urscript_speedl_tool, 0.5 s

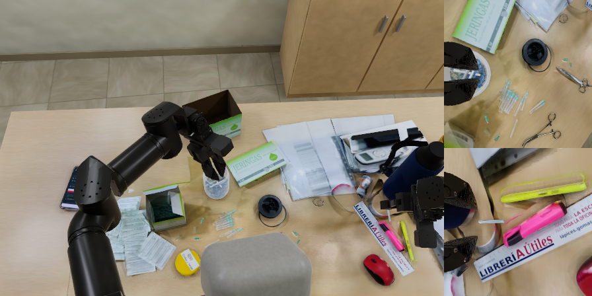R 552 1157 423, 1 96 26, -100 0 4, 43. L -18 1073 498, 32 90 -28, -66 0 -75, 12. Camera 1196, -1 87 49, 100 1 0

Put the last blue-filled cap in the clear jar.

speedl(in_tool([0.002, -0.003, 0.012, 0.00, -0.01, 0.00]), a=5) # right
rq_move(193) # right
speedl(in_tool([0.000, 0.000, 0.000, 0.00, 0.00, 0.00]), a=5) # left
rq_move(225) # left
